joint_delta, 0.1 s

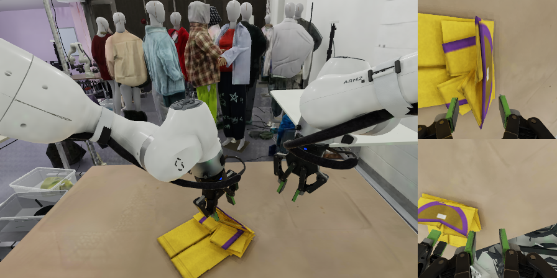R joints 36 -27 -16 -147 8 125 54, 376 -231 165, 1 27 -96, -60 -77 -22, 31. L joints -64 5 14 -126 -3 145 -90, 387 -57 102, 16 -20 -97, 64 -72 25, 56. Camera -129 -52 567, 91 4 -42, 2 -100 -6

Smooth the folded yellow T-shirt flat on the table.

R500500500500500500500499 L496524497490494535497504
